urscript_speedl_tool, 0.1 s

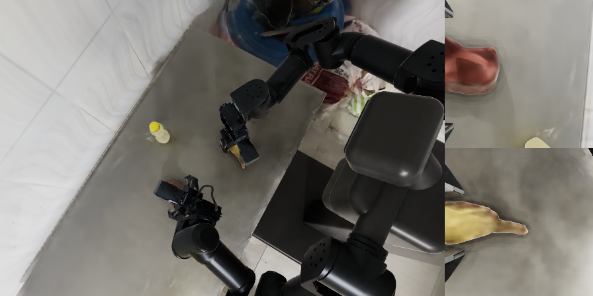R 48 1031 229, 8 99 -15, -89 0 -46, 64. L -150 990 47, -48 85 23, 43 0 90, 107. Camera 1055, 0 98 21, 100 0 0

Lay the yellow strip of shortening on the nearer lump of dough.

speedl(in_tool([0.002, -0.007, 0.012, 0.00, 0.00, 0.00]), a=5) # right
rq_move(115) # right
speedl(in_tool([0.000, 0.000, 0.000, 0.00, 0.00, 0.00]), a=5) # left
rq_move(0) # left
